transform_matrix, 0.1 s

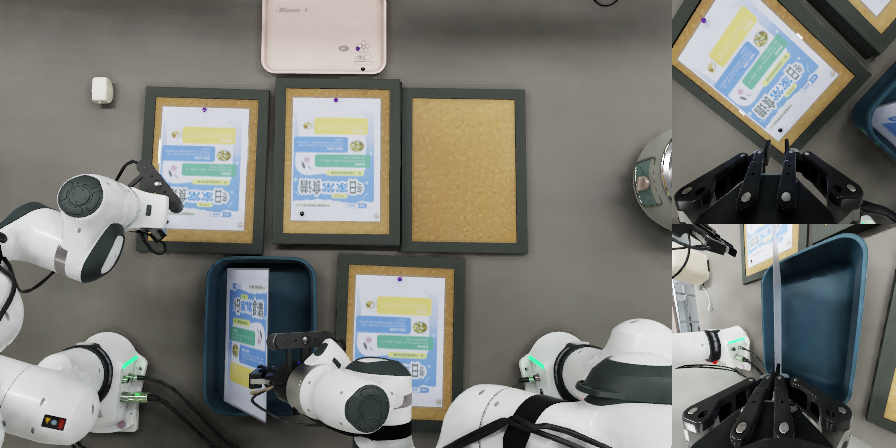R 10 144 180, 0 56 -83, -1 -83 -56, 2. L 329 400 95, 1 1 -100, -77 -64 -1, 26. Camera 209 -1 1267, 9 0 -100, 0 -100 0
right matrix: 1.000 -0.005 0.003 0.010 -0.006 -0.827 0.562 0.144 -0.001 -0.562 -0.827 0.180; gripper: 0.002
left matrix: 0.643 -0.766 0.005 0.329 -0.766 -0.643 0.006 0.400 -0.001 -0.007 -1.000 0.095; gripper: 0.026

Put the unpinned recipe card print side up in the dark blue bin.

right matrix: 1.000 -0.005 0.003 0.011 -0.006 -0.822 0.570 0.157 -0.001 -0.570 -0.822 0.173; gripper: 0.040
left matrix: 0.643 -0.766 0.005 0.329 -0.766 -0.643 0.005 0.400 -0.001 -0.007 -1.000 0.095
